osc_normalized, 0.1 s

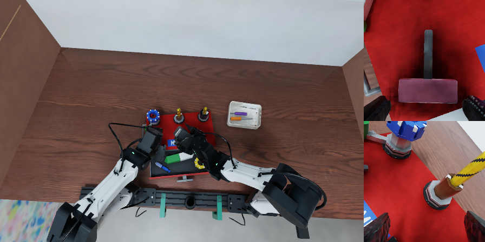R 268 55 124, 70 55 -46, 72 -53 45, 64. L 209 175 71, 44 -8 -89, -18 -98 0, 57. Camera -15 52 931, 38 1 -92, 7 -100 1

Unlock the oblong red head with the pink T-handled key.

[-0.028, 0.006, 0.000, -0.089, -0.021, 0.065, -0.30, 0.001, 0.003, 0.063, -0.016, -0.010, -0.008, -0.17]
